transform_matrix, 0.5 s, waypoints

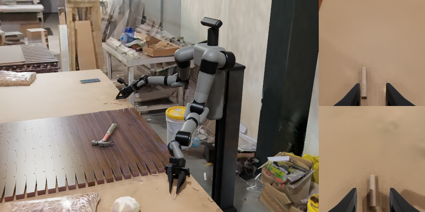R 377 -650 20, 70 -43 -57, -52 -86 0, 29. L 440 581 20, 45 68 -58, 83 -55 0, 24. Camera 902 1708 826, -31 -89 -34, -94 34 0
right matrix: 0.489 -0.516 0.703 0.377 -0.292 -0.857 -0.426 -0.650 0.822 0.003 -0.570 0.020; gripper: 0.029
left matrix: 0.322 0.832 0.451 0.440 0.484 -0.554 0.677 0.581 0.814 0.000 -0.581 0.020; gripper: 0.024

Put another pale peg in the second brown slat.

right matrix: 0.488 -0.506 0.711 0.381 -0.286 -0.862 -0.418 -0.652 0.825 0.000 -0.566 0.012; gripper: 0.024
left matrix: 0.321 0.836 0.445 0.439 0.477 -0.549 0.687 0.588 0.819 -0.008 -0.574 0.016; gripper: 0.025
